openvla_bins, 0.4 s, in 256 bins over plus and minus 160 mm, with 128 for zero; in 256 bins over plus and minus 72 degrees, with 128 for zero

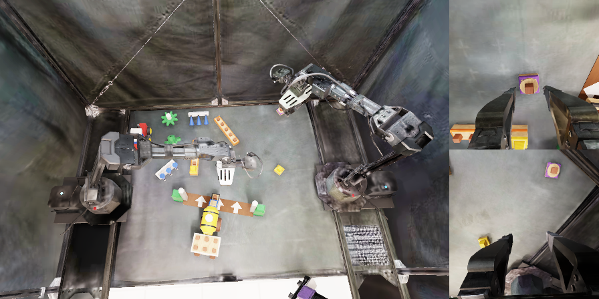R 262 -152 1011, 1 41 91, 79 -57 25, 46. L -2 97 1053, 2 41 91, 2 91 -41, 39. Camera 1033, 0 -42 -91

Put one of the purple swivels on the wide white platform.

128 128 128 128 128 128 185 128 128 129 128 128 128 157
